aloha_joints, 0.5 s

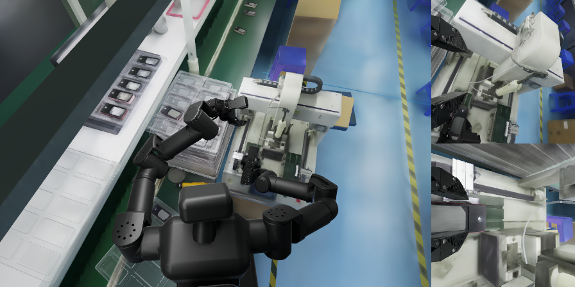R joints -47 -59 83 -117 -97 -8 -71, 478 -258 122, 67 -23 -71, -32 -95 0, 53. L joints -78 1 -55 -89 -2 68 -59, 554 -185 442, 34 -63 -70, -92 -9 -37, 67. Camera -118 -38 1350, 50 -1 -87, -5 -100 -1
[-1.366, 0.012, -0.964, -1.556, -0.038, 1.194, -1.026, 0.62, -0.813, -1.031, 1.457, -2.043, -1.687, -0.146, -1.238, 0.49]

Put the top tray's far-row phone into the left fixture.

[-1.567, 0.082, -1.125, -1.251, 0.047, 0.887, -1.297, 0.62, -0.813, -1.031, 1.456, -2.043, -1.689, -0.145, -1.238, 0.37]
